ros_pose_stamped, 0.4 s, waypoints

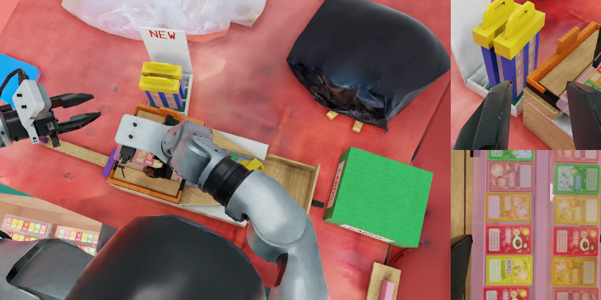R 204 192 116, -9 49 -87, 98 19 0, 71. L 211 312 180, 74 -57 -34, -61 -79 1, 30. Camera 115 -1 788, 22 11 -97, 46 -89 0
right_pose: {position: {x: 0.2038, y: 0.1918, z: 0.1161}, orientation: {x: -0.616, y: -0.745, z: -0.162, w: 0.198}}
right_gripper: {position: 0.0705}
left_pose: {position: {x: 0.2111, y: 0.3117, z: 0.1796}, orientation: {x: 0.776, y: -0.261, z: 0.543, w: 0.187}}
left_gripper: {position: 0.0297}

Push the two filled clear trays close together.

right_pose: {position: {x: 0.2053, y: 0.1905, z: 0.1160}, orientation: {x: -0.618, y: -0.744, z: -0.163, w: 0.197}}
right_gripper: {position: 0.0604}
left_pose: {position: {x: 0.2112, y: 0.3118, z: 0.1798}, orientation: {x: 0.776, y: -0.262, z: 0.543, w: 0.187}}
left_gripper: {position: 0.0296}
